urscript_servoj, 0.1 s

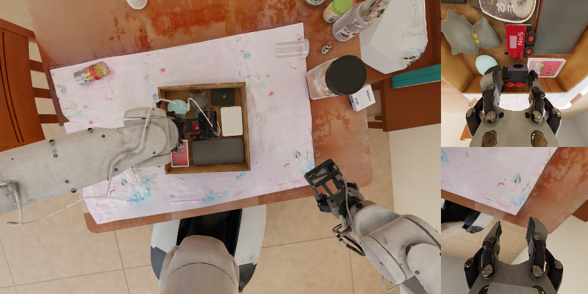R joints 4 -14 -20 -123 -14 6 63, 316 -270 114, 12 12 -98, 71 -71 0, 53. L joints -2 -55 26 -93 15 -13 -56, 386 159 58, 0 -4 -100, -97 -25 1, 52. Camera 444 44 706, -13 -2 -99, 18 -98 0
servoj([0.0749, -0.2504, -0.3498, -2.1476, -0.2501, 0.1072, 1.0937]) # right
rq_move(142) # right
servoj([-0.0346, -0.9685, 0.4532, -1.6224, 0.2580, -0.2244, -0.9798]) # left
rq_move(145) # left

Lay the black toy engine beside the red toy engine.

servoj([0.0005, -0.9681, 0.4329, -1.6076, 0.2849, -0.2264, -0.9830]) # left
rq_move(231) # left
